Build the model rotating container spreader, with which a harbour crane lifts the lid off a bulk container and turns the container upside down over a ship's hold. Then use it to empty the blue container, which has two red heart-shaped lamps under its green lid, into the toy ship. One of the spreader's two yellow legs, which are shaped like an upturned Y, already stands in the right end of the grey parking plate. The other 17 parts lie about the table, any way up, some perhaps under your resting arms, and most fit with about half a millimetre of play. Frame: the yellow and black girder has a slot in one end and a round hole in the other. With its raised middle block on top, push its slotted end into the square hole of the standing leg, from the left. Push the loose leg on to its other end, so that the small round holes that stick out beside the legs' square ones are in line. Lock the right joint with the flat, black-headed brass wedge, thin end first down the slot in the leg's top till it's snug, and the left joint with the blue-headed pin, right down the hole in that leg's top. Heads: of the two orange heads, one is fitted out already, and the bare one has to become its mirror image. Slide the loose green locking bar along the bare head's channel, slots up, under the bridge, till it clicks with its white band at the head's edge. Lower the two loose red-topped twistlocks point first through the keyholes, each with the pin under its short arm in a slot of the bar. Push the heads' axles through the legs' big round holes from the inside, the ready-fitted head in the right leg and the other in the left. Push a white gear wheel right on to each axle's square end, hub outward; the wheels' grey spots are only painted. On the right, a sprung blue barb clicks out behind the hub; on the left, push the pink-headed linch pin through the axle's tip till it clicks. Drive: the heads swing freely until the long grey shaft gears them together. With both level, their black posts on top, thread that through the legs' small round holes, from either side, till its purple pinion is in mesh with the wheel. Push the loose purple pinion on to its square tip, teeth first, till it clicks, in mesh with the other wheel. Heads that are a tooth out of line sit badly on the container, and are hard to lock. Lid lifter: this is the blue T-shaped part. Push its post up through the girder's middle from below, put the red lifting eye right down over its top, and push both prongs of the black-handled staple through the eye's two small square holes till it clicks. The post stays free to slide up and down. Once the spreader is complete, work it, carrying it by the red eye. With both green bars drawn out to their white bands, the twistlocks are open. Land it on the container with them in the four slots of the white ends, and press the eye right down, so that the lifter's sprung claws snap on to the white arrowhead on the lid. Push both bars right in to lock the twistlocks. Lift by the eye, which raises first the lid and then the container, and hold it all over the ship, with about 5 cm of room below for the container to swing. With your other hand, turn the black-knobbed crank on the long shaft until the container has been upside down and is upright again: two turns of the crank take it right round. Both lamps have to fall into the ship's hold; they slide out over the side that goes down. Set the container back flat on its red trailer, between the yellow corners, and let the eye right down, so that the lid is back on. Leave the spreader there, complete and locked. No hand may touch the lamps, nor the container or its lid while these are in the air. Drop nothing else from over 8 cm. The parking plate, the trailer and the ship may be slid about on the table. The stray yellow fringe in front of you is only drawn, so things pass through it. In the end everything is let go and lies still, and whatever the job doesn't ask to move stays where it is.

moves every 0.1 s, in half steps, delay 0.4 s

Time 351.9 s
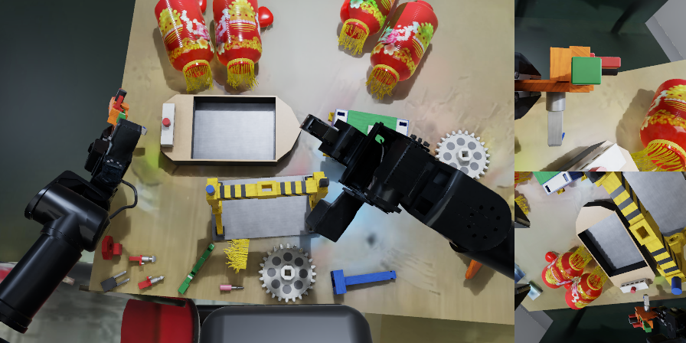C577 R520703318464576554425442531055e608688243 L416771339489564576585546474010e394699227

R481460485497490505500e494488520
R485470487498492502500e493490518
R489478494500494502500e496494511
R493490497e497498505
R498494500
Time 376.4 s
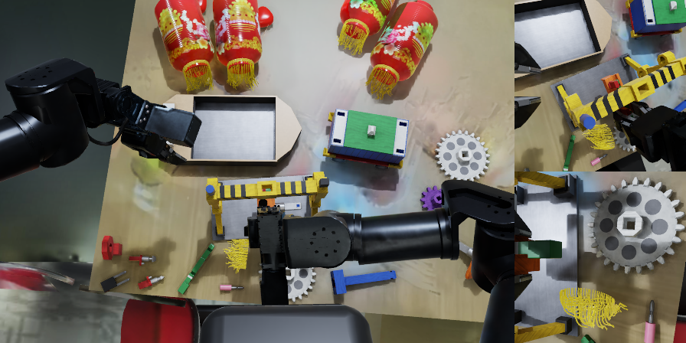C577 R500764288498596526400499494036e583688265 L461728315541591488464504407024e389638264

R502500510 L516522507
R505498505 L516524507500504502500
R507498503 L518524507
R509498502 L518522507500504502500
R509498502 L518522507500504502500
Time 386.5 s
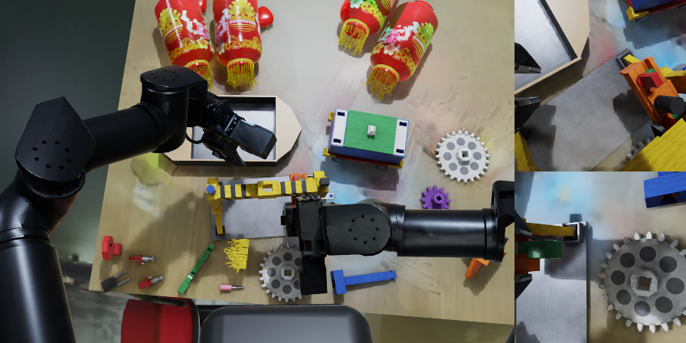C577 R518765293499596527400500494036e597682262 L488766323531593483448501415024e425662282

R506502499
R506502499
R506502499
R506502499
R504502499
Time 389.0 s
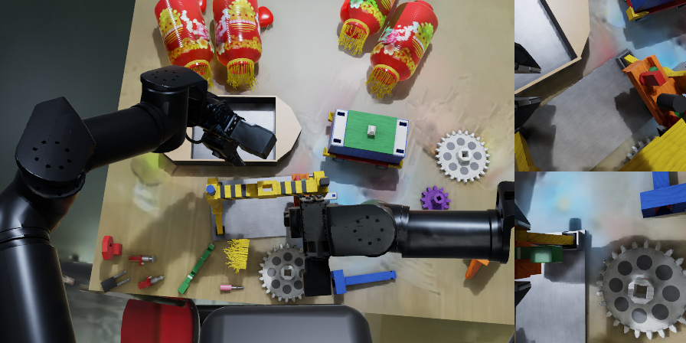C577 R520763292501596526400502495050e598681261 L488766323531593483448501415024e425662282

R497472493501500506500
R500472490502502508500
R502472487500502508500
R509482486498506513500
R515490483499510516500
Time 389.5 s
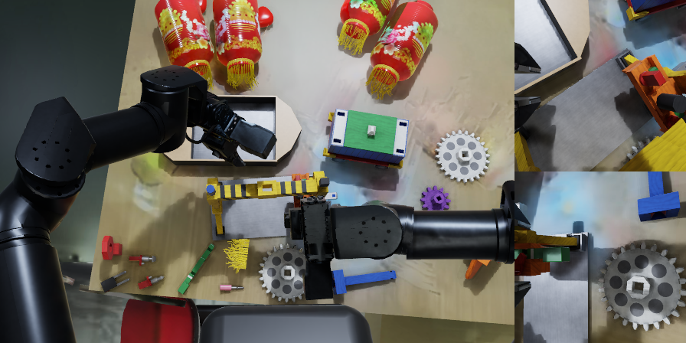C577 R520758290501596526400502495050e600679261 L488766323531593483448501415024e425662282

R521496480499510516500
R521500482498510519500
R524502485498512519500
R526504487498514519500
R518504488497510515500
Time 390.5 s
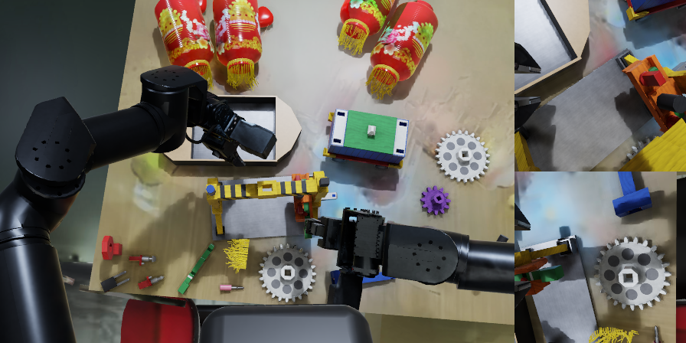C577 R528754284482595526403479510050e616674246 L488766323531593483448501415024e425662282

R513502495496508513500
R514502497498508511500
R512502500498508511500
R510502498498506511500
R510500500500506508500
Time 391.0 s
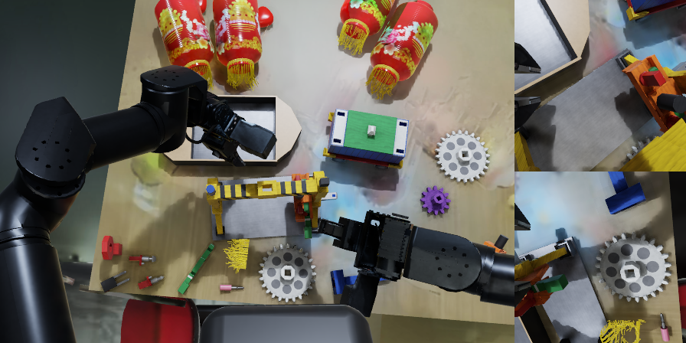C577 R533755283471592527408465520050e622670238 L488766323531593483448501415024e425662282

R506500499499504506500
R504500497499504506500
R504500499499504506500
R504500499499504506500
R504500501499504506500
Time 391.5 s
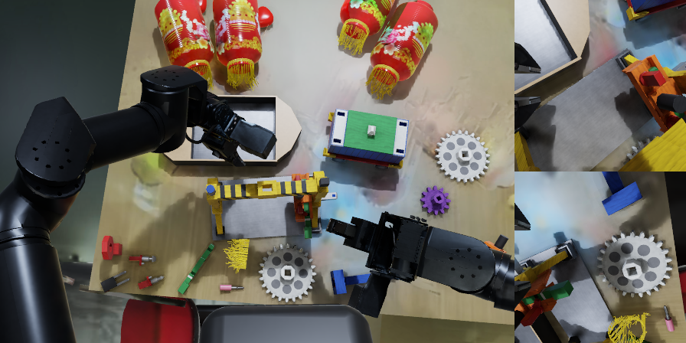C577 R537756283465590528413458525050e624667234 L488766323531593483448501415024e425662282

R504500501499504506500
R504500501499504504500
R502500500499504504500
R500498500499504506500
R502498500499502506500
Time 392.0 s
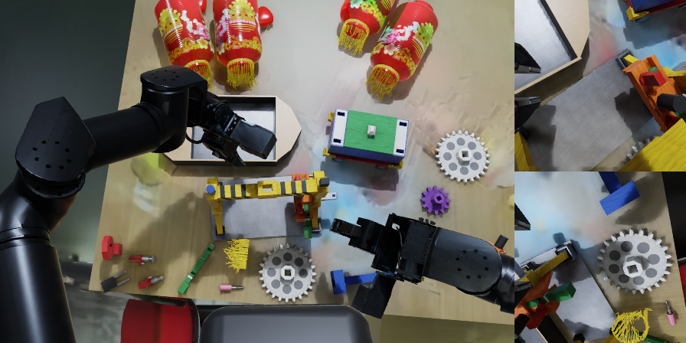C577 R538756283462588528415455528050e625666232 L488766323531593483448501415024e425662282

R504500501499502504500
R504500501499504504500
R502498502499504506500
R502498500501504506500
R502500500
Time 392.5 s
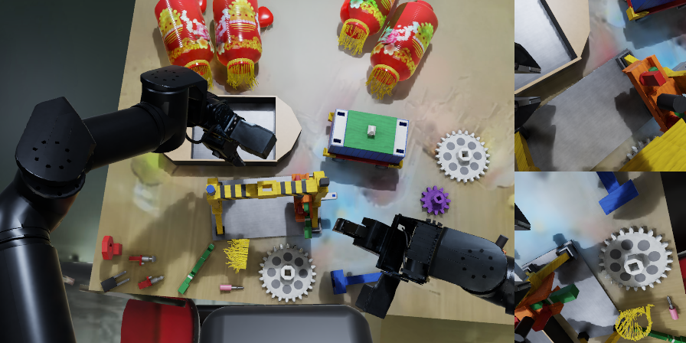C577 R540757283460587529418452532050e626665231 L488766323531593483448501415024e425662282

hold
R496498499
R496498499
R496498499
R496498499
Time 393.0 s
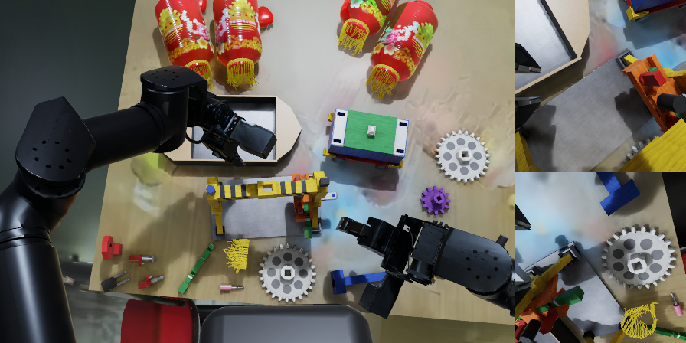C577 R541757283458586530421449534050e627664229 L488766323531593483448501415024e425662282

R496498499
R496498499
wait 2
R498500500498500502500e500500500
R500502498494502503500e500500500
R504508497493506505500e500500500
R503510495489510508500e500500500
R505512493485512509500e500502500
R505512495483514509500e500502500
R507514495482518512500e500502498
R505514495481522516500e500502498
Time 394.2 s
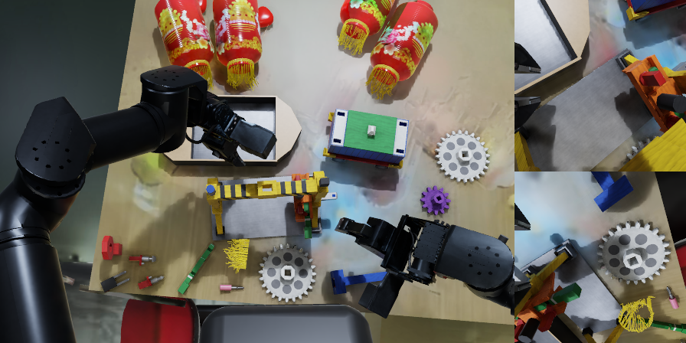C577 R540757282455585527424448538050e627664229 L488766323531593483448501415024e425662282

R506514497479524516500e500502498
R508512500477526517500e500502498
R509510506478530521500e500502498
R511510512478534521500e500502498
R516510517478538521500e500502498
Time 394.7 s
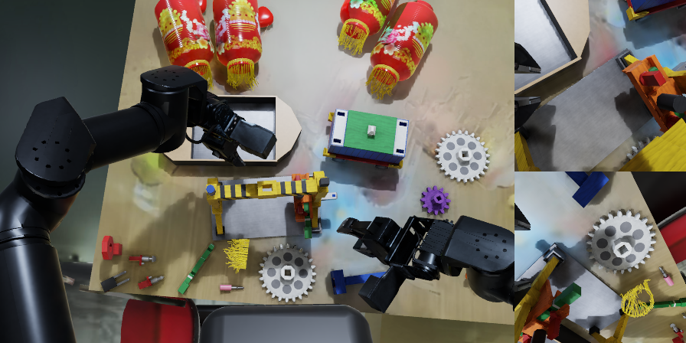C577 R541760280449583521438447558050e627664229 L488766323531593483448501415024e425662282

R519506525478542523500e500502498
R525506532478544523500e500502498
R530506539479546520500e500502498
R537506546481550520500e500502498
R544506550483552520500e500502498
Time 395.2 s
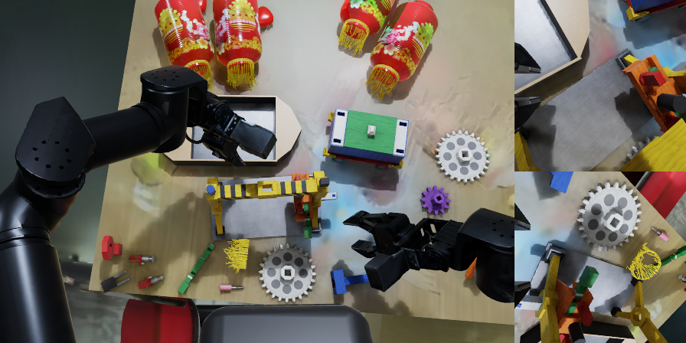C577 R543762283439576521471453583050e627665228 L488766323531593483448501415024e425662282

R553508553485552519500e499502496
R562508555485554519500e499502496
R572512555485556517500e499502496
R578512554487556515500e500502498
R585514551488556512500e500502498
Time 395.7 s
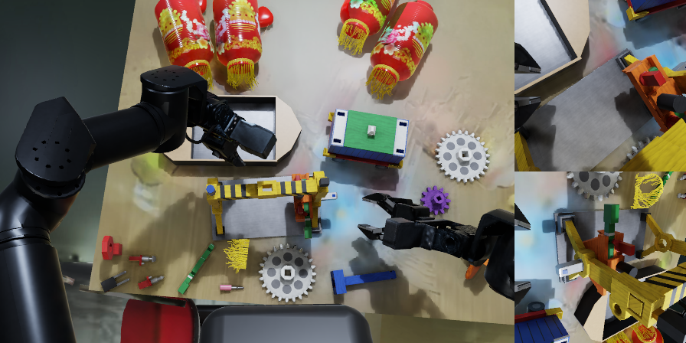C577 R551762294437568537520468593050e627665228 L488766323531593483448501415024e425662282

R591514548490554510500e500502498
R594516543491554508500e500502498
R597516536491552508500e500502498
R595516528491550508500e500502498
R594516523493548505500e500502498
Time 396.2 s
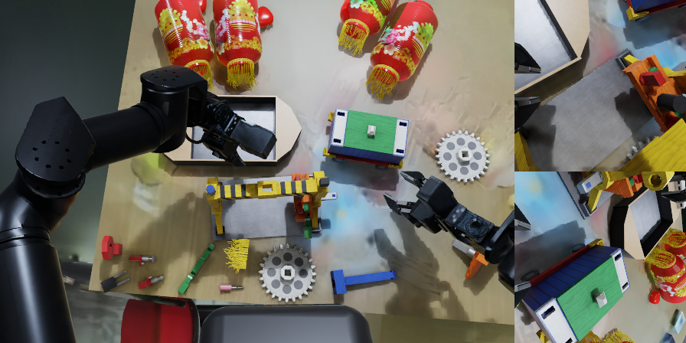C577 R570765308451565558567485572050e627666227 L488766323531593483448501415024e425662282

R589516515493544505500e500502498
R585516510493540505500e500502498
R578512505494536503500e500502498
R568510503496532501500e500500498
R557510499496526501500e500500498
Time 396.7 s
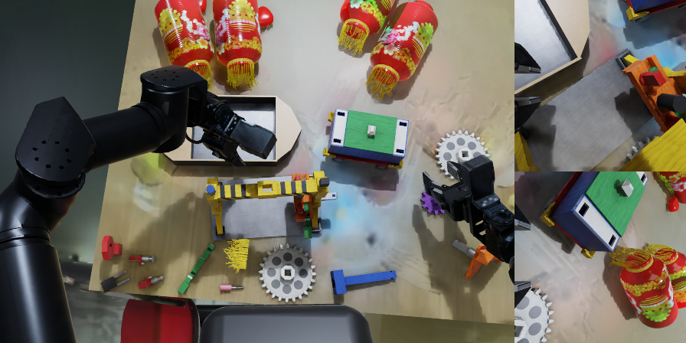C577 R591768316474567570592495539050e627666227 L488766323531593483448501415024e425662282

R546508497496520503500e500500500
R534506497498516500500e500500500
R522504500498510500500e500500500
R509500502e500500500
R502500502
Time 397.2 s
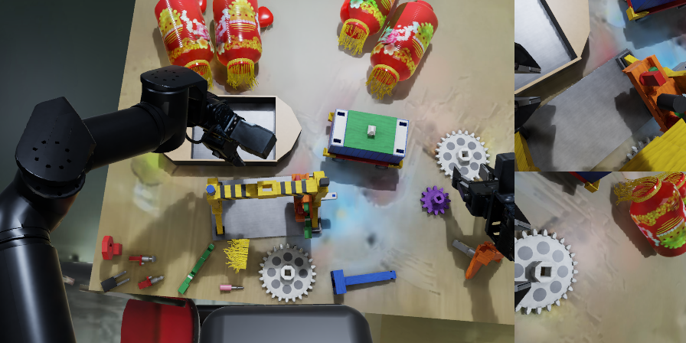C577 R610771317495570571600500507050e627666226 L488766323531593483448501415024e425662282

hold
hold
hold
hold
R500510508
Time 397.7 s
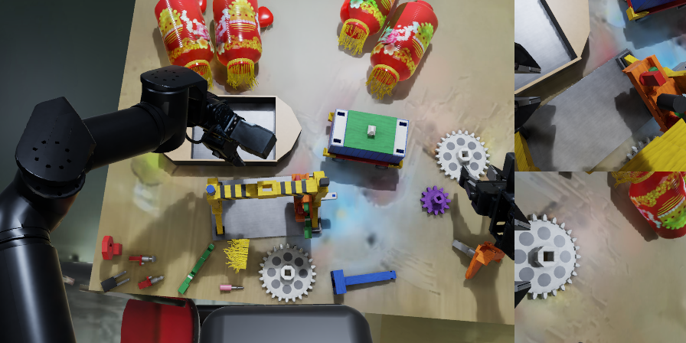C577 R614772317499571571600500501050e627666226 L488766323531593483448501415024e425662282

R499518516
R498520521
R499518525
R499518527
R497516525
R497518525
R499518525
R499512518
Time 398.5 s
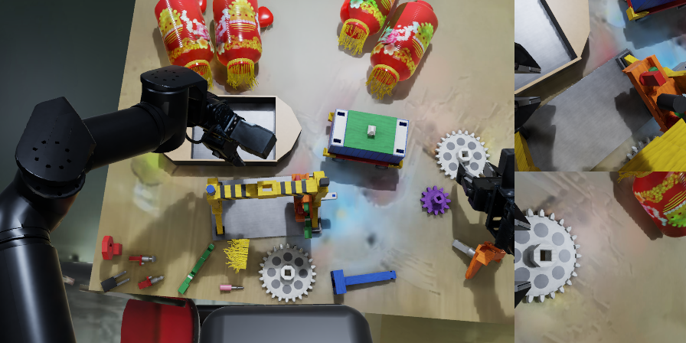C577 R614776320499571570600500501050e625670229 L488766323531593483448501415024e425662282

R500512520
R498516523
R498510519
R499506515
R500504512
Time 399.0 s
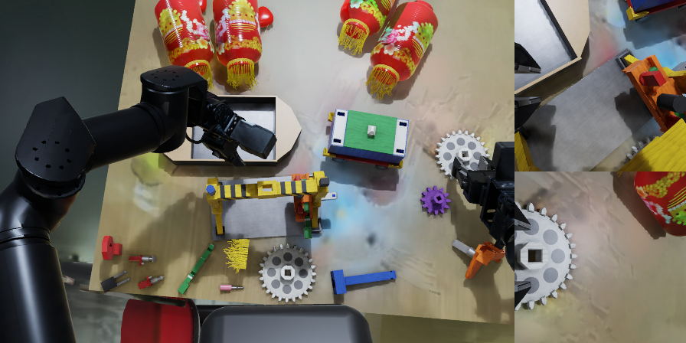C577 R614781325499571570600500501050e621675233 L488766323531593483448501415024e425662282

R498504513
R498504511
R500500508502500500460
R499498506502500500460
R498500502500498500460
